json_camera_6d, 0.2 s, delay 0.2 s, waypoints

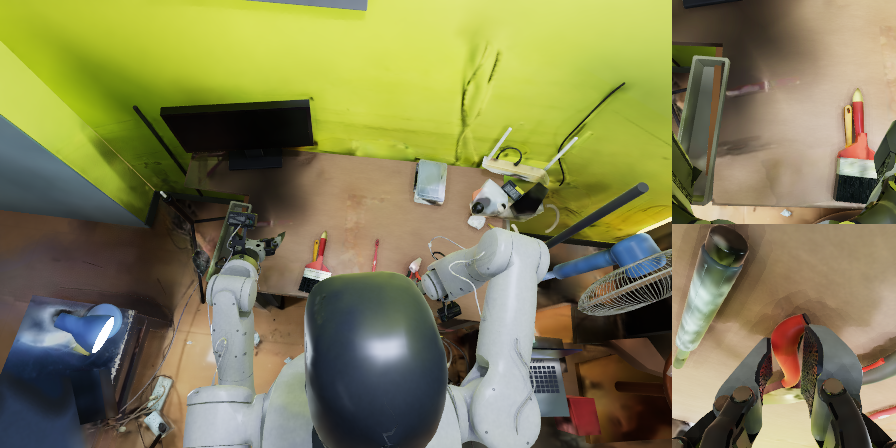R 290 202 1348, 1 20 98, -91 41 -8, 19. L -209 18 1139, 11 -57 81, 99 10 -7, 121. Camera 1359, -1 -34 -94
{"right": {"position": [0.290, 0.202, 1.348], "rotation": [0.421, 0.889, -0.182, -0.907, 0.414, -0.078], "gripper": 0.019}, "left": {"position": [-0.209, 0.018, 1.139], "rotation": [0.041, -0.814, -0.579, 0.993, 0.099, -0.068], "gripper": 0.121}}

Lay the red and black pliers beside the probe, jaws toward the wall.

{"right": {"position": [0.289, 0.202, 1.351], "rotation": [0.415, 0.892, -0.179, -0.910, 0.408, -0.079], "gripper": 0.033}, "left": {"position": [-0.209, 0.018, 1.139], "rotation": [0.041, -0.814, -0.579, 0.993, 0.099, -0.069], "gripper": 0.121}}
